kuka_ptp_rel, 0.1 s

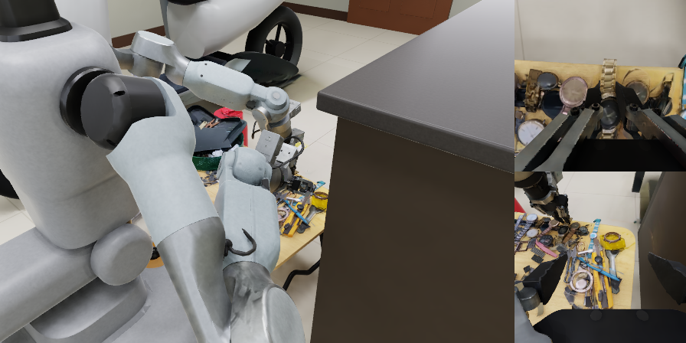R joints -80 38 17 137 62 -30 40, 423 -214 157, 81 12 -58, 13 -99 -2, 92. L joints -16 -87 72 -56 -139 24 -57, 622 -58 12, 32 -1 -95, -5 -100 0, 18. Camera -276 -670 752, 63 53 -56, 64 -77 0

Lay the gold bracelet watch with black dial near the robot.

L: PTP_REL {A1 -0.05, A2 -0.25, A3 0.00, A4 0.88, A5 0.10, A6 0.52, A7 0.45}
L: GRIP(0.0)
